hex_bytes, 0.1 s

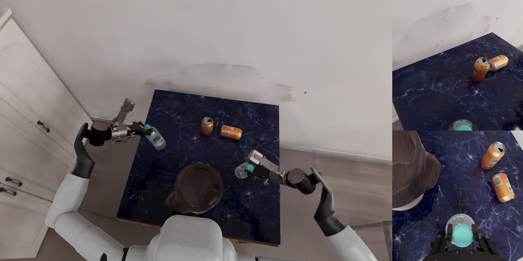R 242 957 317, -48 76 44, 53 -16 84, 31. L -224 973 521, 61 64 47, 69 -14 -71, 31. Camera 1220, 1 89 46, 100 -1 0

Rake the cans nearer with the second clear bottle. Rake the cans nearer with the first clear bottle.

78675681B86F7BE816FFF78F8378007E979D8A4FFF
